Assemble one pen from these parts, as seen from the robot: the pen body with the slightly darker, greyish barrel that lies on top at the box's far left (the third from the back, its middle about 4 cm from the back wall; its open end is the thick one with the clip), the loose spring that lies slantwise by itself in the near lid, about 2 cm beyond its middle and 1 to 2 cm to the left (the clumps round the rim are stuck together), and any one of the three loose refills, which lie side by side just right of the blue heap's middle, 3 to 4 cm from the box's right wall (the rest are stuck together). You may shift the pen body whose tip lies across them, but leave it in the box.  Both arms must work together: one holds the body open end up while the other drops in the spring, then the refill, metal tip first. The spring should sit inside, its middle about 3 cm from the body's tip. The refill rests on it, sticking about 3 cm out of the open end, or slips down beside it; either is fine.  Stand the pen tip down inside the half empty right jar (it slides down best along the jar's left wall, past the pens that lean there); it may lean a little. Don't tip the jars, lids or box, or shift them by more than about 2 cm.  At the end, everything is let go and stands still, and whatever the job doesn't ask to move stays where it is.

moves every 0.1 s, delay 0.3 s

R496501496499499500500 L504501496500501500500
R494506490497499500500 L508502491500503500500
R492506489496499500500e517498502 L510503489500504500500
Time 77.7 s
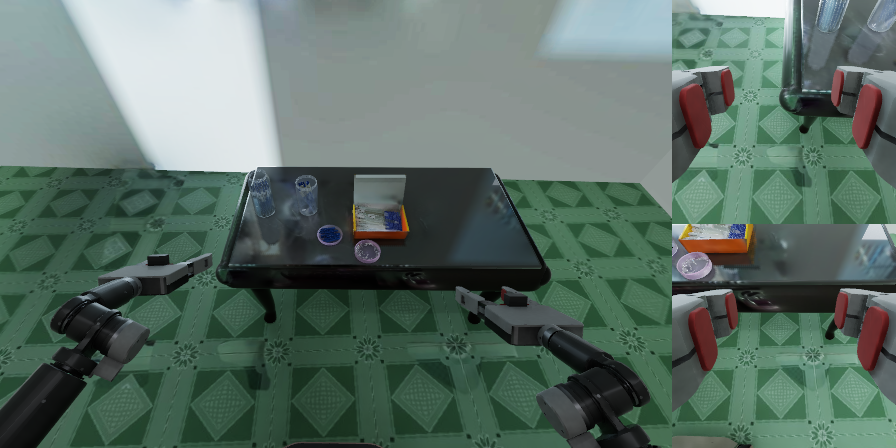C548 R600691360498568573600503499105e607627224 L395689384497568574600503502105e394624247 E500548

R492506489496499501500e523498504 L510502489500503500500
R494506489496498500500 L510502489499503500500
R493506489496499500500 L510503489499504500500
R492505489496499500500 L511502489500504500500
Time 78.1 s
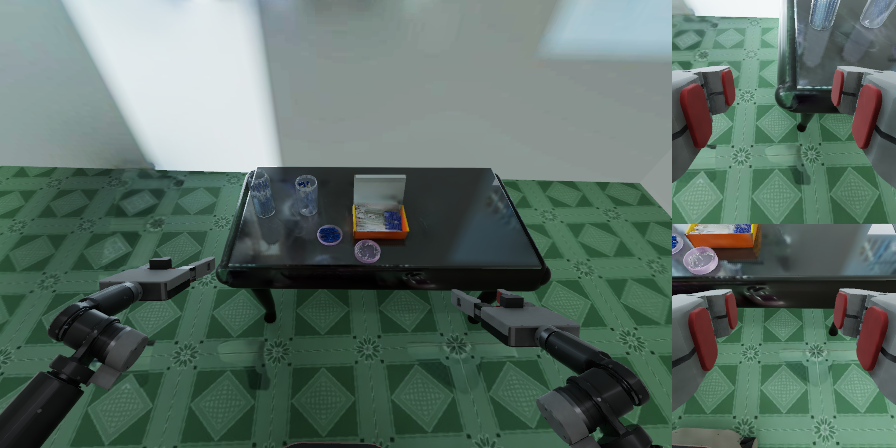C548 R597692357496570571600503502106e610626224 L398689380500567574600503498106e393625244 E500548

R496504492e515497503 L507502492
R495504492498499500495e517497503 L507502492500502500500
R495506489496498500495 L509502491500503500500
R494506489496499500500 L510503489500504500500
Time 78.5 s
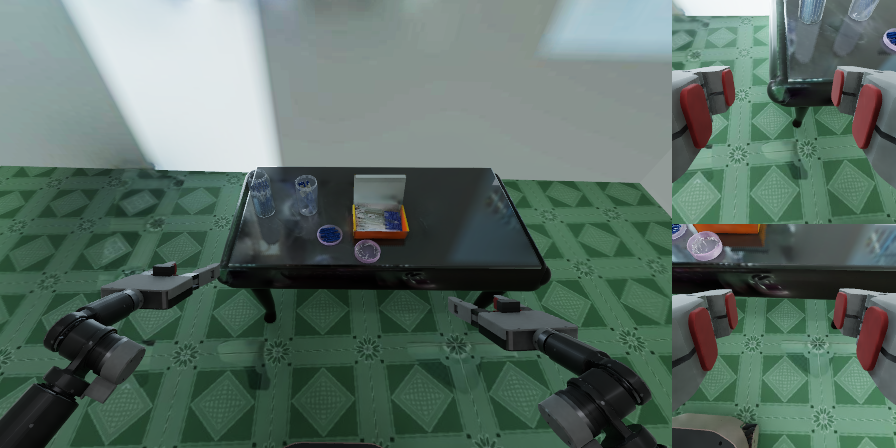C548 R594693353495573568600504503106e612626225 L402690377503568574600503494106e393626240 E500548

R493505490497499500500 L510502489500504500500
R491506489496499501500 L510503489499503500500
R493506489496499500500 L510503489499503500500
R493505489496498500500e507498504 L511502489500504500500
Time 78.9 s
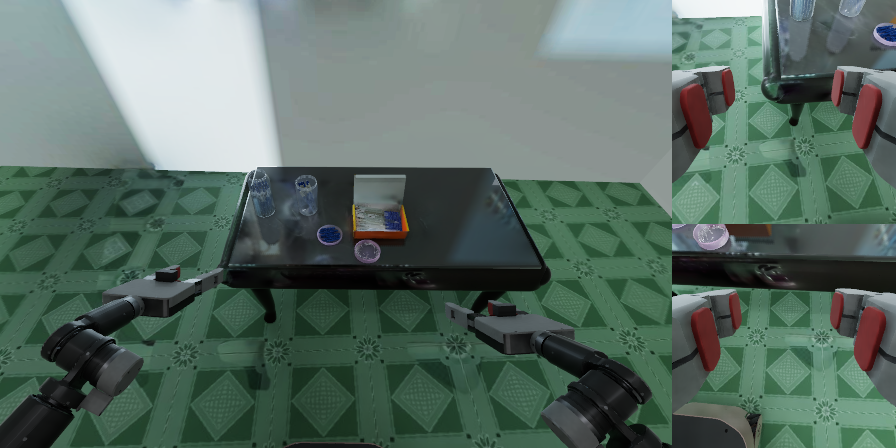C548 R590694350493576565600504506101e617625226 L406691373506567574599503489106e392626237 E500548

R495504492e509498504 L508502492
R496504492498499500500 L508502492500503500500
R494506489497499500500 L509502490500503500500
R493506488496499500500 L510502489500503500500
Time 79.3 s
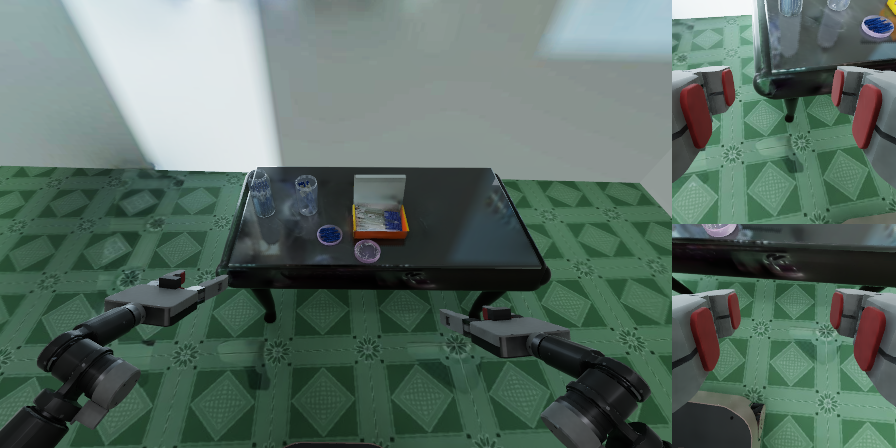C548 R586695346491579561600505508100e617625227 L410692369509568573599503485106e391626234 E500548

R492505489496499500500 L511503489499504500500
R493505490496499500500 L511503489499504500500
R493505489496499500500 L511502489500504500500
R493505489496499500500 L511502489500503500500
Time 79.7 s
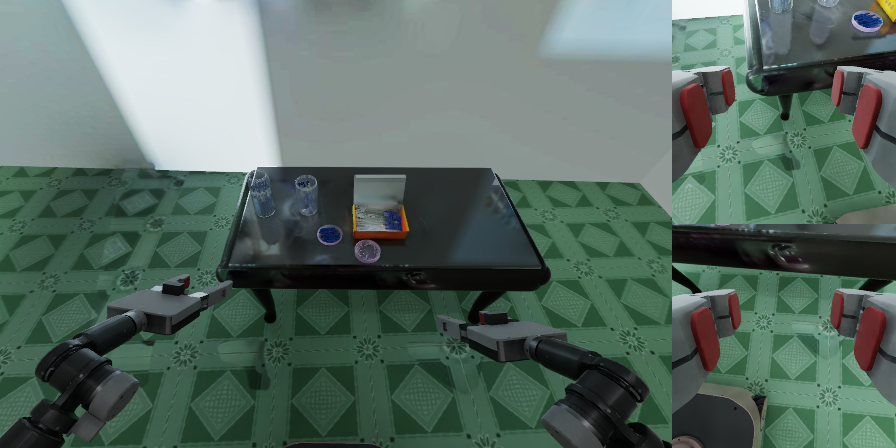C548 R584697342490581558599505510100e618625228 L413693366512568573598503481106e390626231 E500548

R495505492e505499504 L507502491
R495505492498499500494e506499504 L507502492500503500500
R494505490497499500495 L510502490500504500500
R493505489496499500500 L511502489500503499500
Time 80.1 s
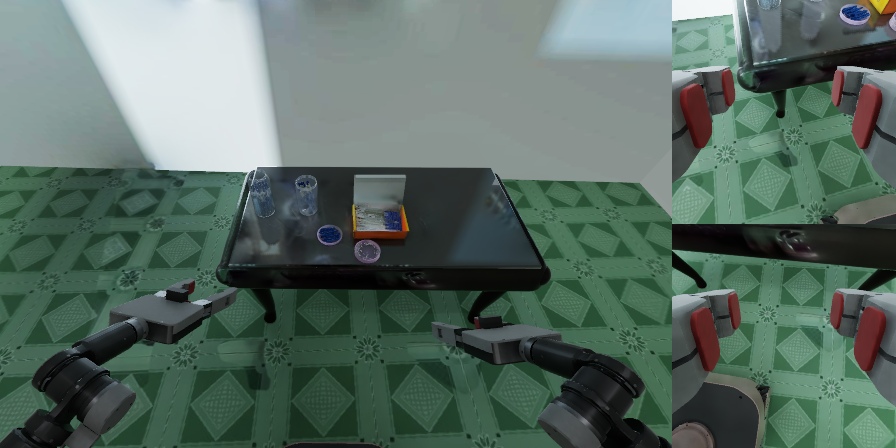C548 R579698339488584554599506512100e617626230 L417694362515568572597503477106e389626228 E500548

R493505489496499500500 L511503489500503500500
R493505489496499500500 L511503488499504500500
R493505490496499500500 L511502488499504500500
R493505490496499500500 L511502489500504500500
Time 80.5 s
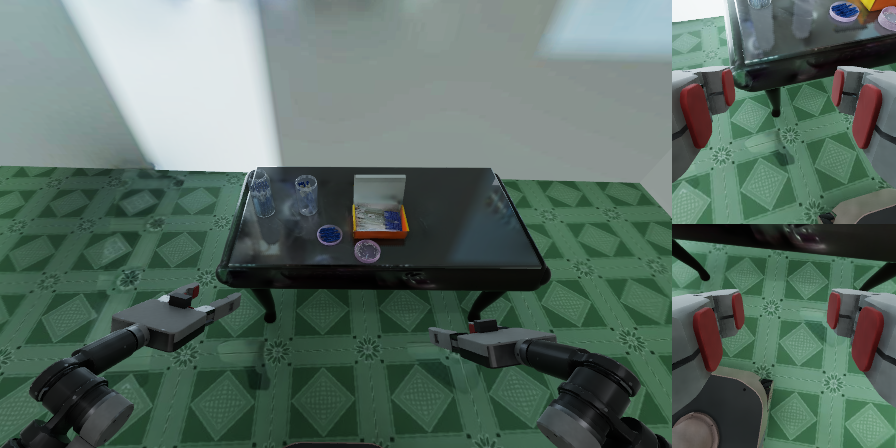C548 R576699335487586550599507514093e617625232 L421695358519568571596503472106e388626225 E500548

R496504492 L508502492
R495504492498499500500 L508502492500502500500
R493505489497498500500 L510502490500503500500
R493505489496499500500 L510502488499504500500
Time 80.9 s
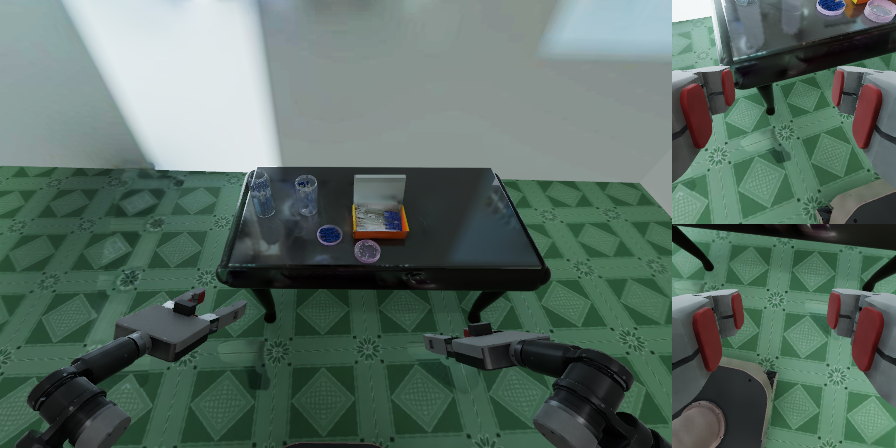C548 R573700332486588546599507515094e616626233 L425695354522568570595503468106e387626223 E500548

R493505489496499500500 L511502489499504500500
R493505490496499501500 L511502489500503499500
R493505489496499500500 L511502489500503499500
R493505489496499500500 L511503488500504500500
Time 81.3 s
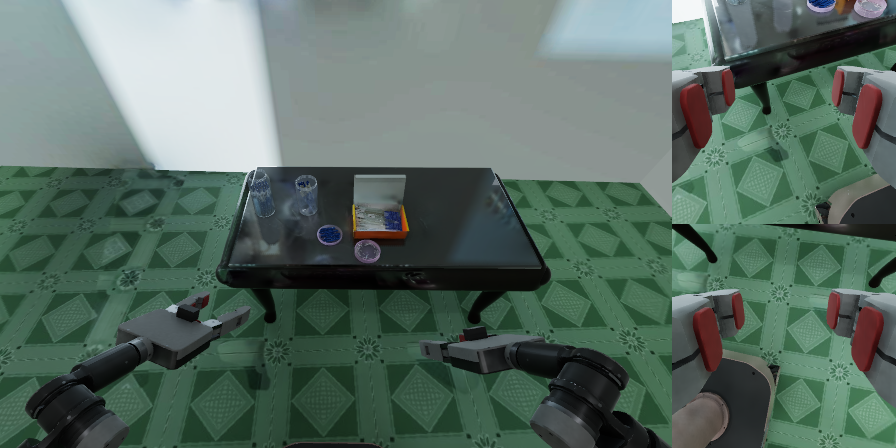C548 R570701329485589543598508518093e615626234 L428696351525568569593503464106e386625221 E500548

R495504492 L507502492
R496504492498499500495 L507502491499503500495
R494505490497499500494 L510502489499503500495
R493505489496499500500 L511502489500503500500
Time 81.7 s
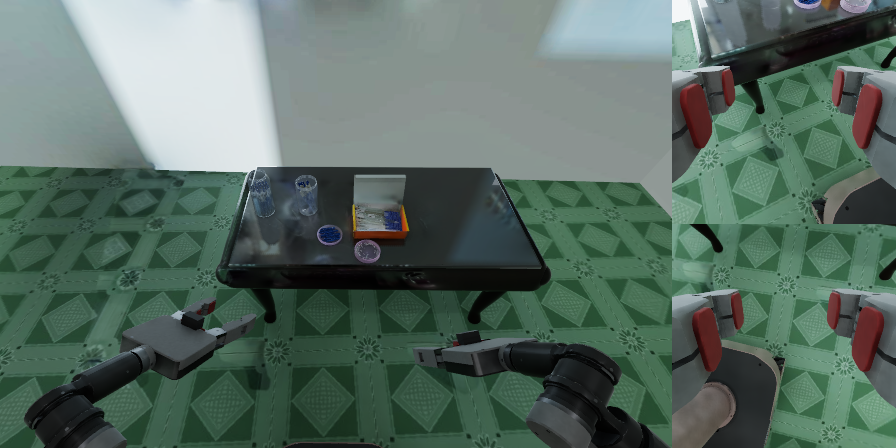C548 R566702325483591538598510519094e614626236 L433697347528568568592502460106e386625219 E500548

R493504489496499500500 L511503489500504500500
R493504489496499500500 L511502488500504500500
R492505489496498500500 L511502488500504500500
R492505490496498500500 L511503488499503500500
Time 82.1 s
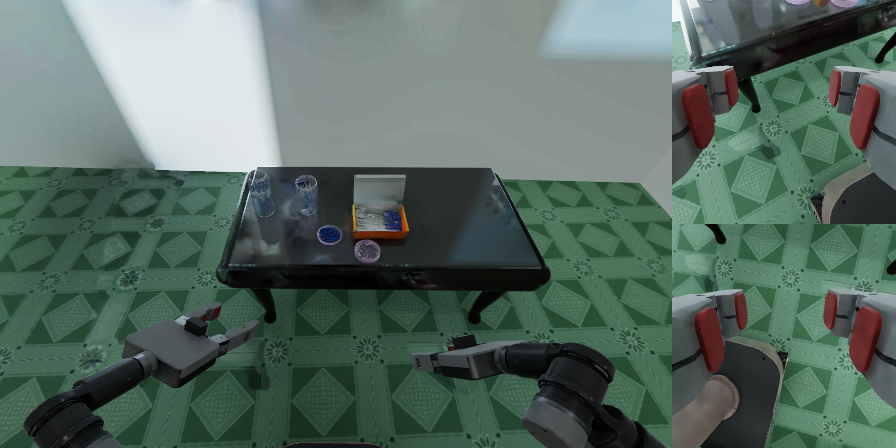C548 R563703321482592534597511521087e612626237 L436698343531568567590502456101e385624217 E500548

R495504492 L508502491
R495504492498500500500 L508501491500503499500
R494505489497499500500 L510502490500504499500e492497498
R493505488496499500500 L510503488499504500500
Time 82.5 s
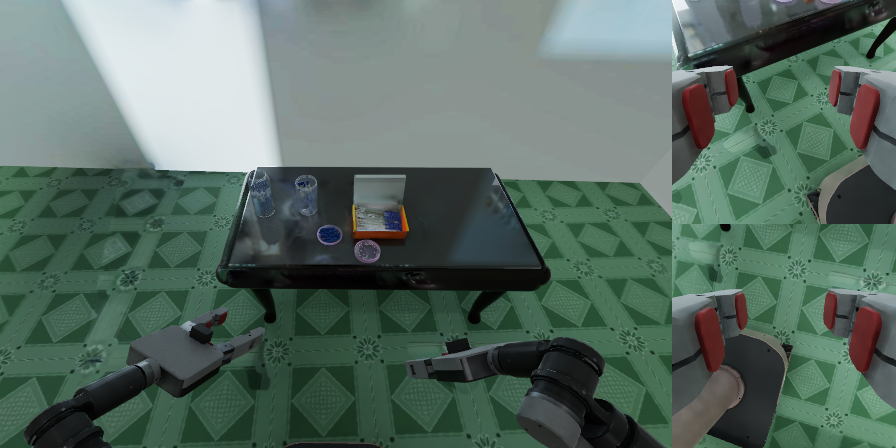C548 R559704318481594529596513523088e610626239 L441699339533568565588503452101e384624216 E500548

R493505489496499499500 L511502488499503500500
R493504490496499500500 L511502489500503500500
R493504489496499500500 L511502489500504500500
R493505489496499500500 L511502488500504500500
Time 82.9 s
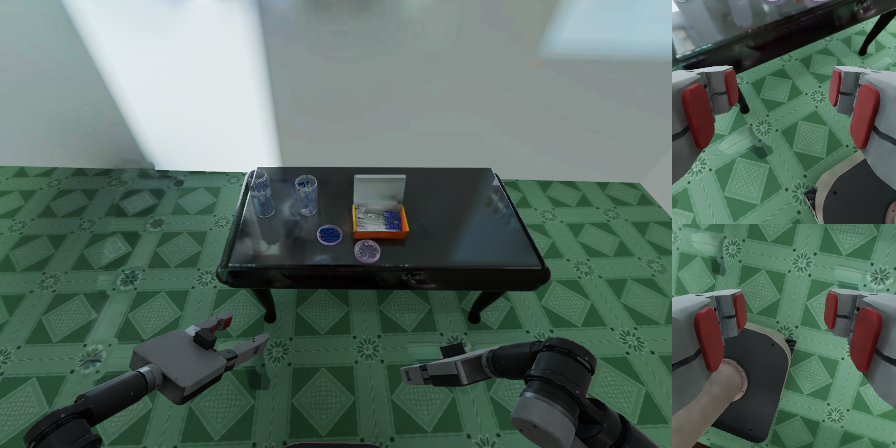C548 R556705314480595526596513525088e609626240 L444699336537568563585502448101e383623215 E500548

R494504491 L508502491
R495504492497499500494 L508502491499502500500
R494505489496499500500 L510502489499503500500e493498500
R493504489497499500500 L511503488500504499500
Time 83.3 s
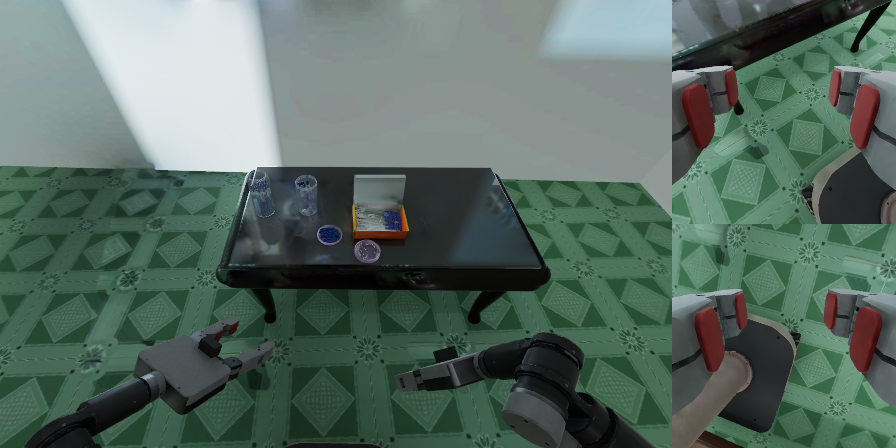C548 R552707310479596521595515526086e606626242 L448700332539568562583503444101e382623213 E500548

R493504489497499499500 L510502488500504499500
R493505488496499499500 L510503487499504500500
R492505489496499500500 L511502488499503500500
R493504489496498500500 L511502489500503500500
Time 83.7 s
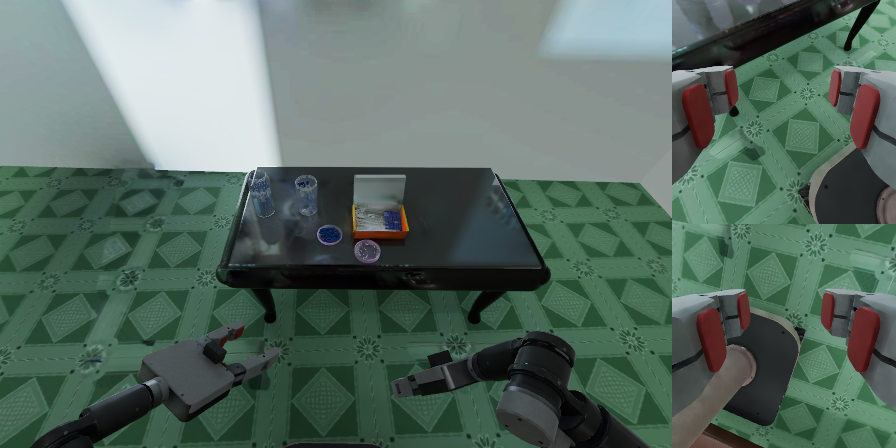C548 R548708307479596516595516528080e604626243 L452701328543568560580502440101e381622213 E500548

R496503492497499500500 L508502491
R495504492497500500500 L508502491499503500500
R493505489496499500500 L510502489499504500500
R493504489496498500500 L511501488500504500500
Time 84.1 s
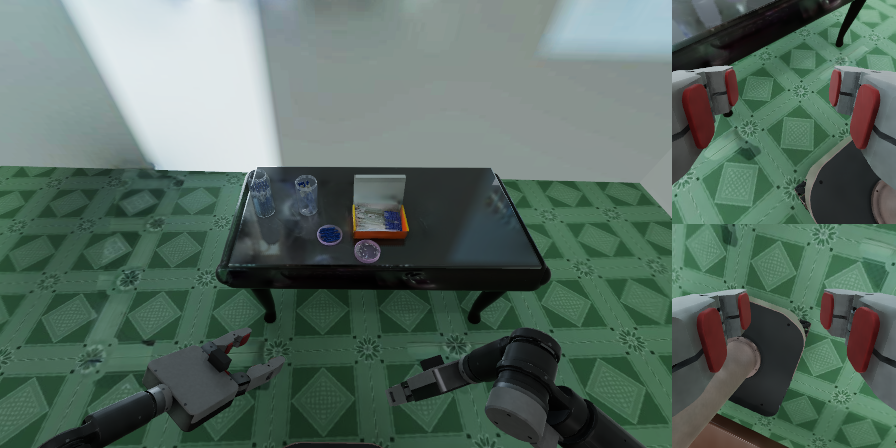C548 R545709303478597512594518529081e602626245 L456702324545568558578502437101e380622212 E500548

R493504489496499500500 L511502488500503499500
R493504488496499500500e491500499 L511503488499503499500
R493505488497499500500 L510502488499504500500
R492505489497499500500 L511501489500504500500
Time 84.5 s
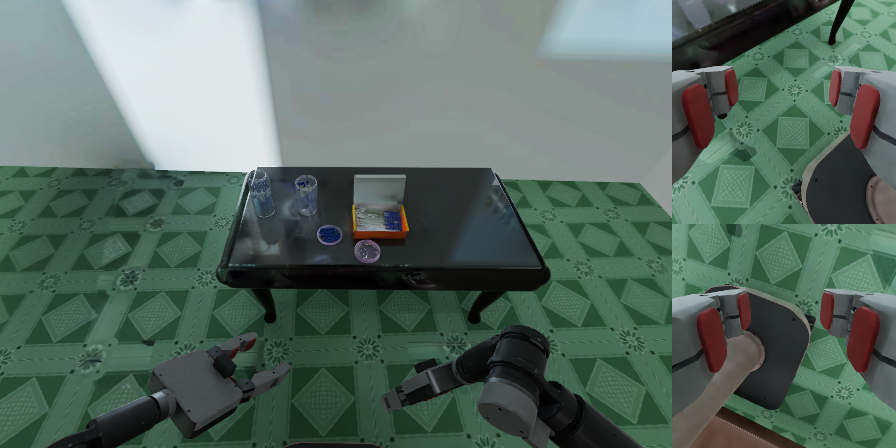C548 R542710300478597507593519531081e600626246 L460702321547568556575502434101e380622212 E500548

R496504491497499499500 L508502491
R496503491497499499495 L507502491500502500500
R494504489496499500494 L510502489500503500500
R492504488496499500500 L511502488499504500500
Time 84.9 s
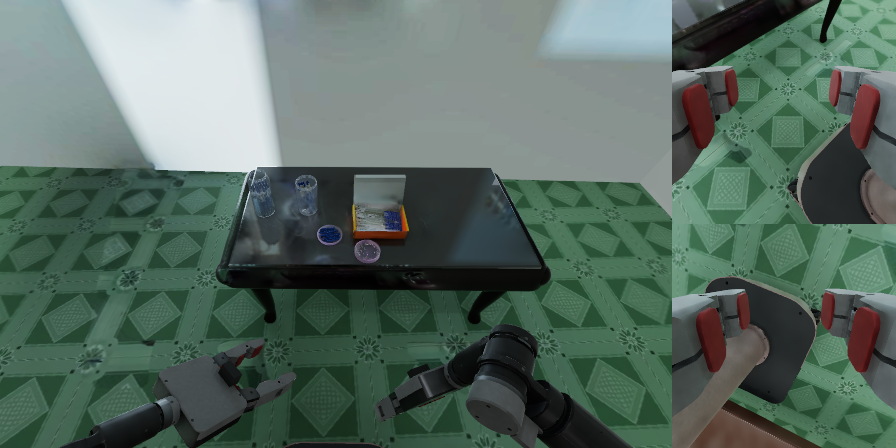C548 R538711296477597503593520532082e597626246 L464703317550568554572502431101e380622212 E500548

R493504489496499500500 L510502488499504500500
R493504489496499500500 L510502488500503500500
R493504489496499500500 L511502488500503499500
R492505488496499500500 L511502487499504499500
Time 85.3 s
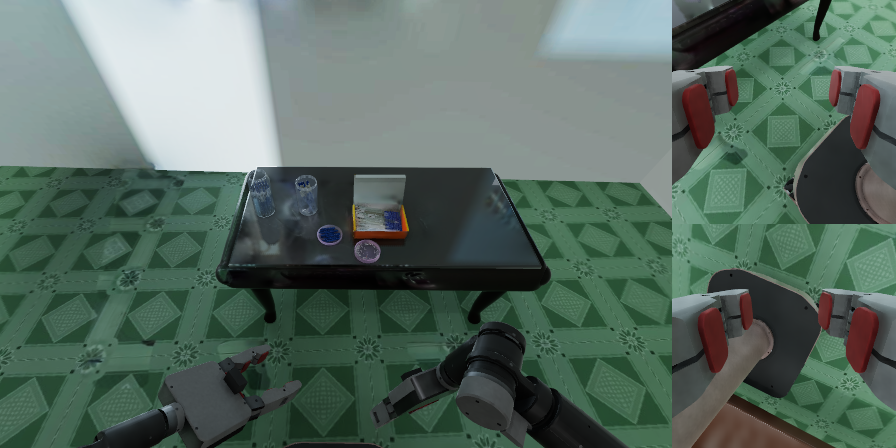C548 R534712292477597498592522533075e594625248 L468704313552568551569502427101e380622212 E500548

R495504491497499499500 L508501490499503500500
R500502495 L507502491500502500500
R501501497 L510502489500503500500
R501501497 L511502488499504500500
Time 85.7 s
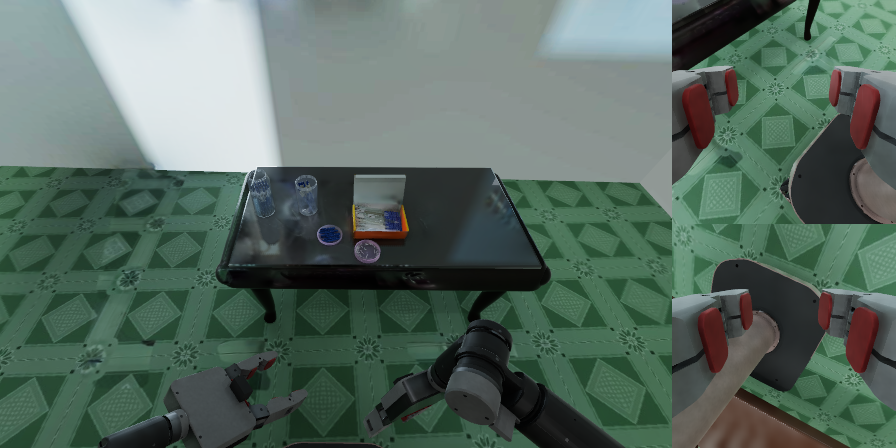C548 R531714289477597493591524534074e592625249 L472705309555568548565501424101e380622212 E500548

R502502497 L510502488499504500500
R502502497 L510501489500503500500
R502501498 L511502488500503499500
R502501498 L511502488499503499500
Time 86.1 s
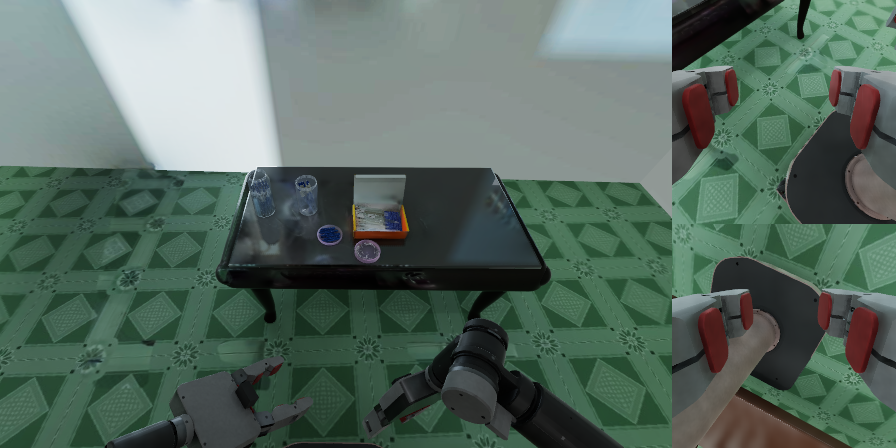C548 R531714289477597493591524535074e591624249 L476706305557568546562501421101e380622212 E500548

R502502497 L507502490499503500500
R501502497 L508501491500503500500
R501501497 L509501489500503500500
R502501498 L510502488499503500500
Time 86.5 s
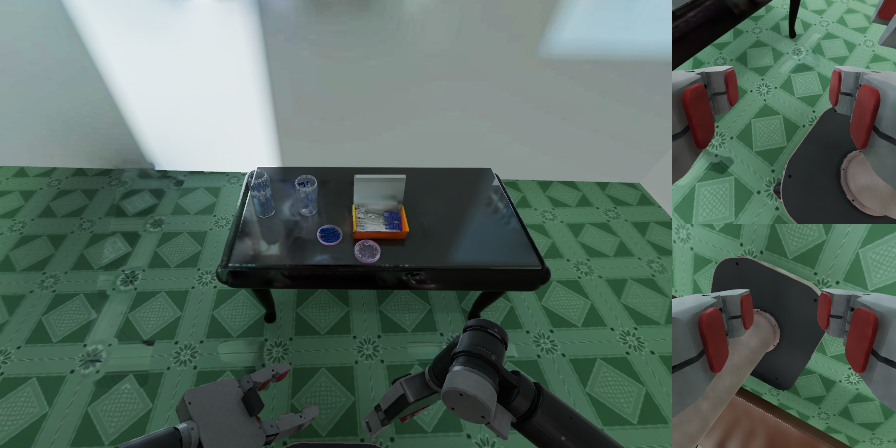C548 R531714289477597493591524535074e591624249 L480707302559568543559501419101e380622212 E500548

R502502498 L510502488499504500500
R502502497 L511502488500504500500
R502502497 L511502488500503500500
R502502497 L510502487499503499500
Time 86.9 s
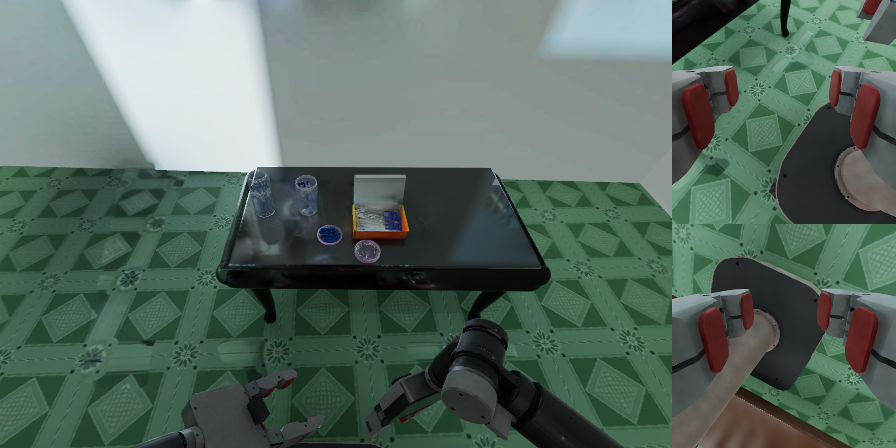C548 R531714289477597493591524535075e591624249 L484708298561568541555501416101e381623213 E500548

R502501497 L507501491
R502501497 L508501492500503500496
R501502498 L510501489500504500500
R501502498 L510501488500503500500e506501496
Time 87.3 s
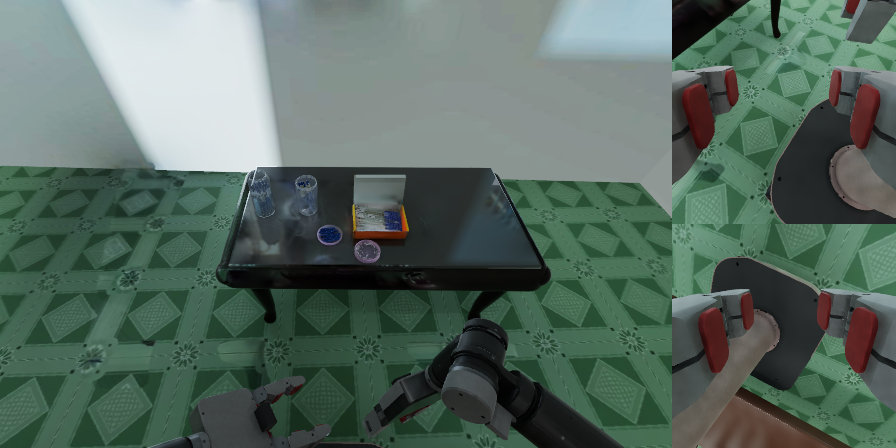C548 R531714289477597493591524535076e591624249 L488709294563568538551501414101e382623213 E500548

R502501497 L510502488499503500500e507501495
R502501497 L510502488499503500500
R502502497 L510502488500503500500
R502502498 L510502488499503499500
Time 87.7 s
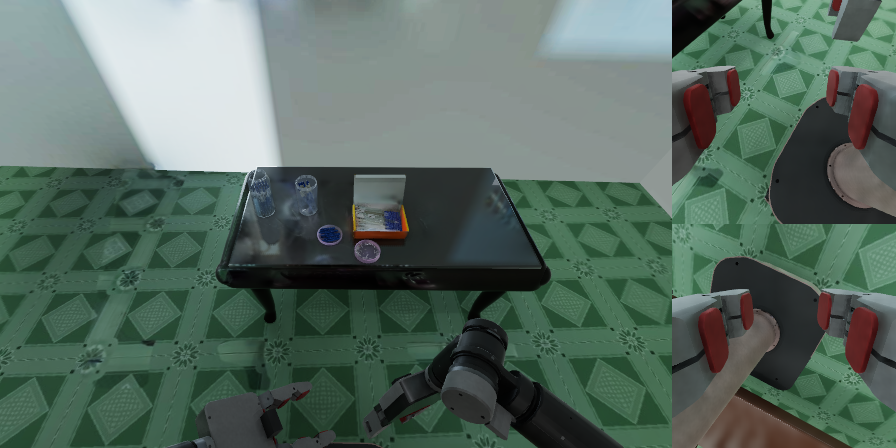C548 R531714289477597493591524535075e591624249 L491709291564568536547502412097e383624213 E500548

R502501498 L508501490499503499500
R502501497 L506501492
R501502497 L506501491500502500500
R502502497 L507501491500503500500
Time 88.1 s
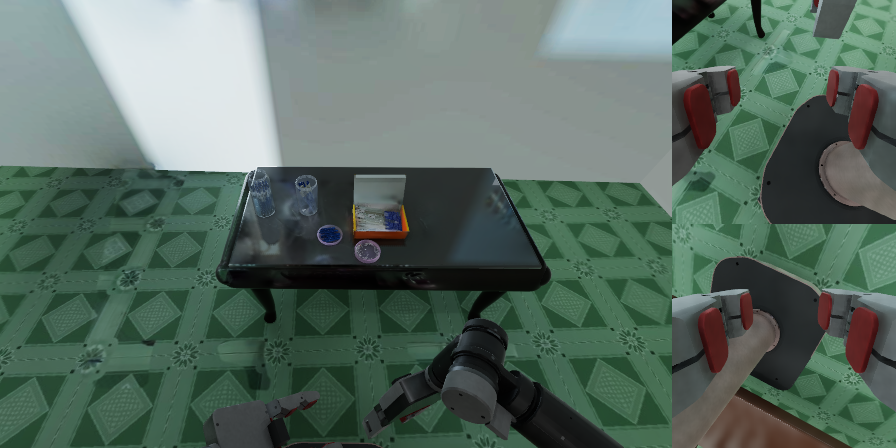C548 R531714289477597493591524535076e591624249 L495710287566568532544501410097e385624213 E500548

R502501497 L506501492
R502501498 L505501492499502500500e507500494
R502502498 L505501492e507500494
R502502497 L505500494499501499500
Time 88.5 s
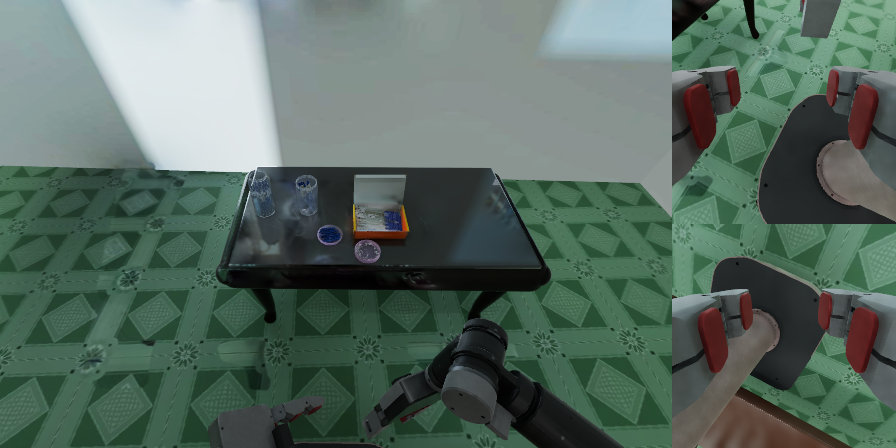C548 R531714289477597493591524535076e591624249 L497711284566568531541501409097e385624214 E500548

R501502497 L505500494
R501501497 L504501494
R502501497 L503500494500502500500
R502502498 L503500494
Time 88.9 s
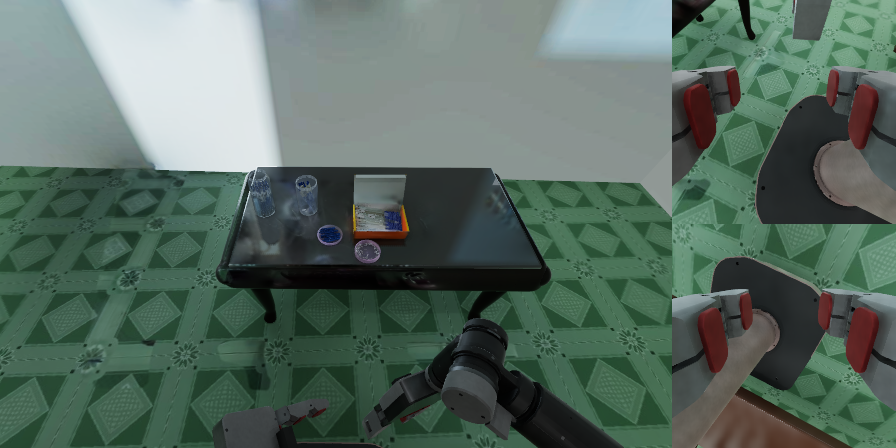C548 R531714289477597493591524535076e591624249 L500711283567568529539501408097e387625213 E500548

R502502498 L502500495e507500494
R502501497 L502500495e508500493
R502501497 L503500495
R501502497 L502500495499501500500
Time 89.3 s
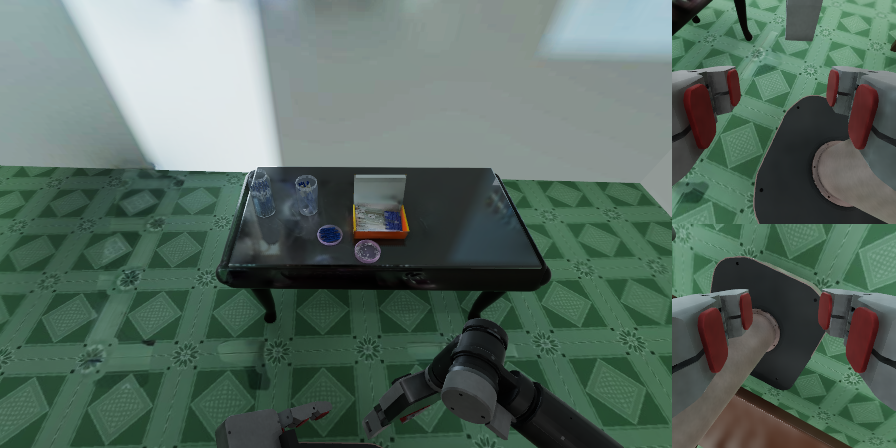C548 R531714289477597493591524535075e591624249 L501712281568568528537502407097e388625213 E500548

R501502497 L502500496
R502501497 L502500496
R502501498 L502500496
R502502498 L502500495499501500500e505499495
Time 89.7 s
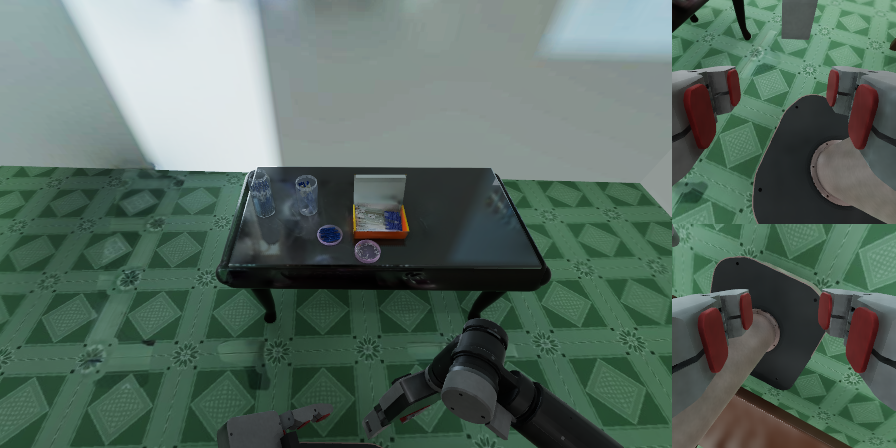C548 R531714289477597493591524535074e591624249 L502712280568568527537501407097e390625211 E500548

R502502497 L502500496e506499495
R502501497 L502500496
R502501497 L502500496500501500500
R501502498 L502500495
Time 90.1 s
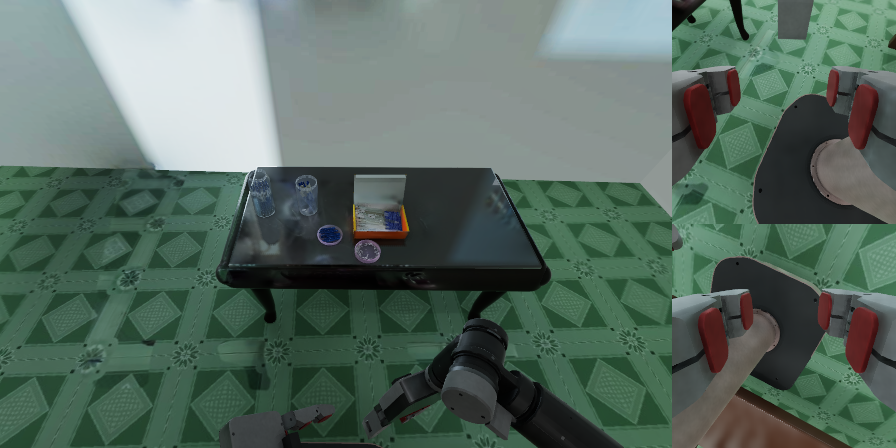C548 R531714289477597493591524535074e591624249 L502712280568569527536501407097e391625211 E500548

R501502498 L502500495
R502501497 L501499497
R502501497 L500499497
R502502497 L500500497
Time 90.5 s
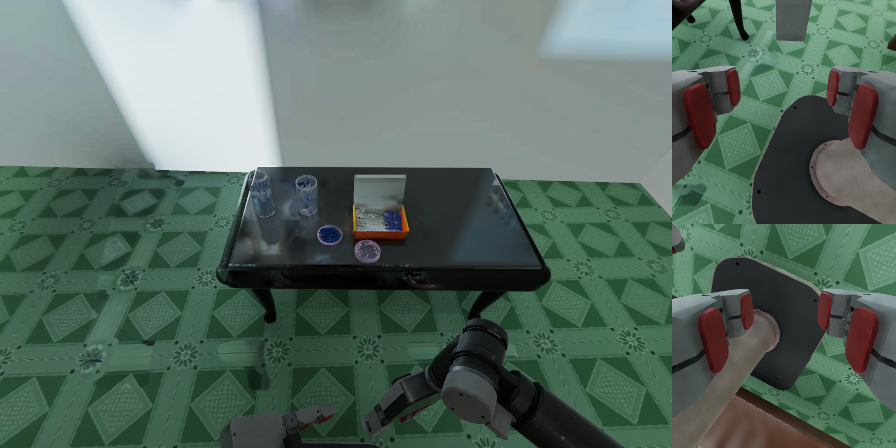C548 R531714289477597493591524535074e591624249 L503712279568569527536501407097e392625210 E500548

R502502497 L500500497
R502502497 L500499498
R502501498 L500499498
R502501498 L500500497
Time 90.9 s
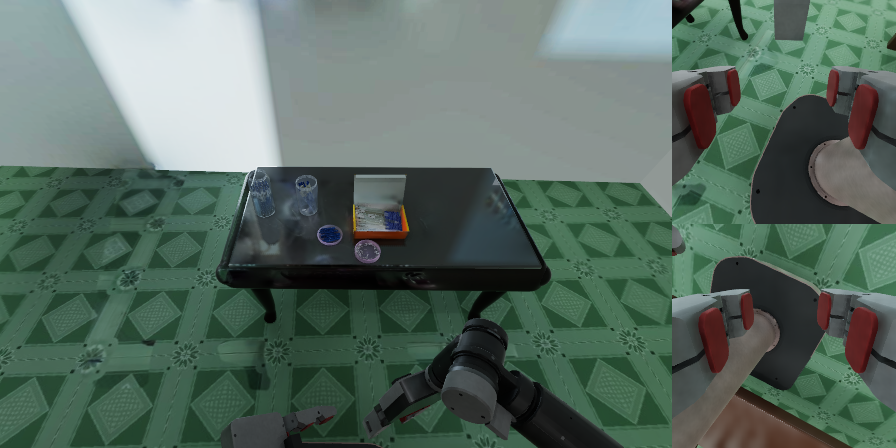C548 R531714289477597493591524535075e591624249 L503712279568569526536501407097e392625210 E500548

R502502497 L500500497
R501502497 L500500497
R501501497 L501499497
R502501497 L501499497
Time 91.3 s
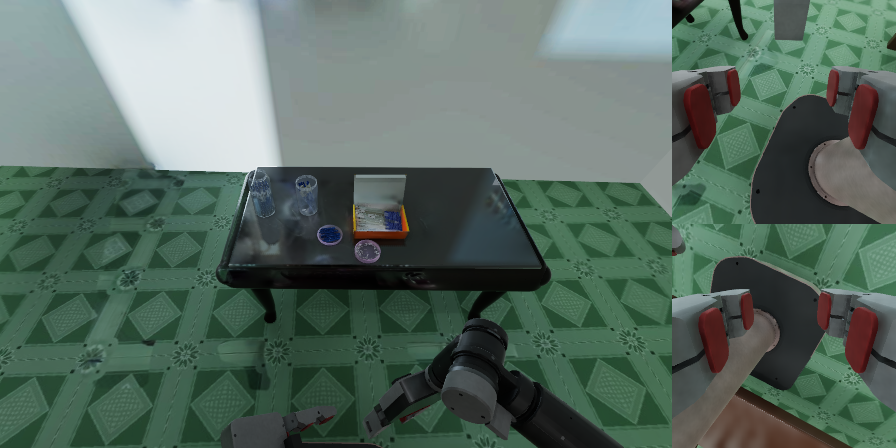C548 R531714289477597493591524535075e591624249 L503712279568569526536501407097e392625210 E500548

R502502497 L500499498
R502502498 L500500498
R502502498 L500500497
R502501497 L500499497
